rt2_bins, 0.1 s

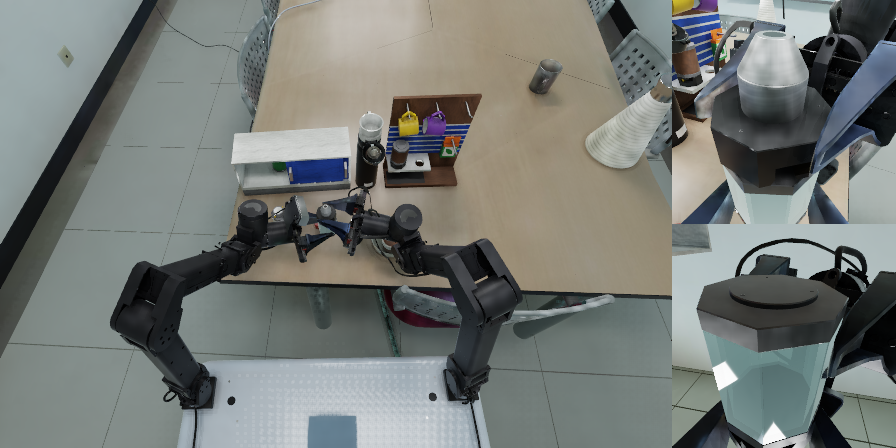R 353 -4 213, 23 97 12, -97 23 1, 44. L 349 -2 155, 24 -95 -19, -97 -25 3, 44. Camera -88 -31 921, 50 0 -87, -3 -100 -2

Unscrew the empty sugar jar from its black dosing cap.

0 128 128 128 129 128 138 163 128 128 128 128 129 118 162
